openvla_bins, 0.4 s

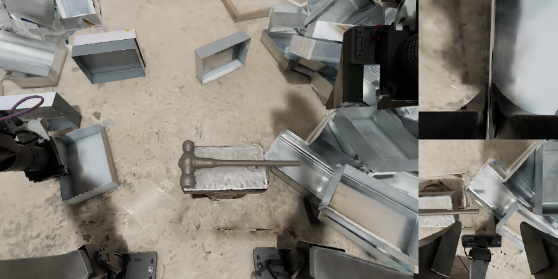R 256 -66 324, -2 -2 100, 100 1 2, 87. L -417 92 544, -16 14 98, 91 -37 20, 5. Camera 559, 2 -44 -90

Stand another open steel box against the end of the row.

128 128 128 128 128 128 255 128 115 97 131 123 129 0
